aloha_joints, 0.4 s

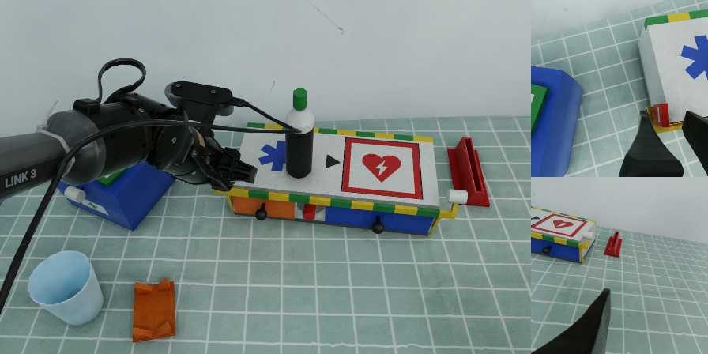R joints 1 2 -2 -10 24 -4, 170 -309 154, 95 -7 -30, -2 -99 17, 100. L joints -24 109 -73 5 28 -11, 430 109 100, 51 -19 -84, -35 -94 0, 36. Camera 10 22 557, 66 3 -75, 0 -100 -4
[-0.414, 1.897, -1.278, 0.090, 0.481, -0.183, 0.36, 0.021, 0.040, -0.027, -0.176, 0.417, -0.068, 1.00]

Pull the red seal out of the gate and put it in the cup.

[-0.409, 1.928, -1.284, 0.088, 0.433, -0.182, 0.36, 0.021, 0.040, -0.027, -0.176, 0.417, -0.068, 1.00]
